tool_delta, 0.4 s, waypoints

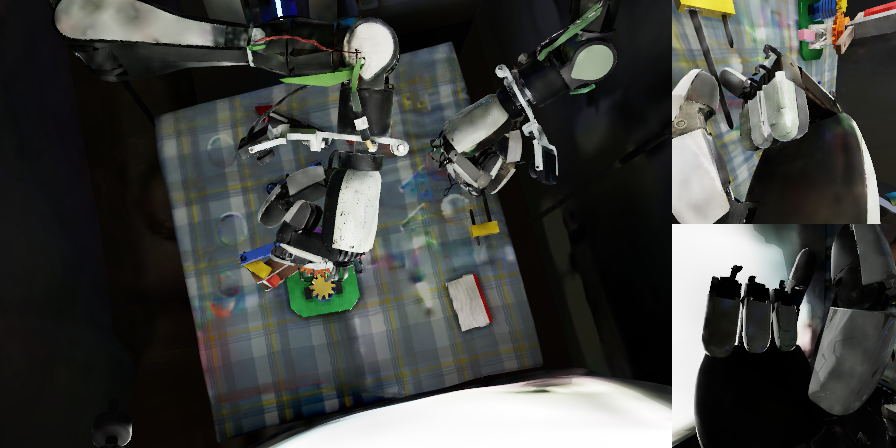R -70 833 153, -46 88 -13, -26 1 96, 22, tips 39 99 71, 40 52 76, 22 77 8, 37 76 -6, 51 75 -20. L 217 1057 269, 5 97 -24, -97 -1 -25, 3, tips 44 -83 64, 42 -51 66, 27 -70 9, 41 -69 -5, 55 -66 -17. Camera 1104, 0 98 20, 100 0 0

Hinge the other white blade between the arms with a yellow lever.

R498500502500500501506t500500500i500501500 L503494495501502500497t500499500i500501500
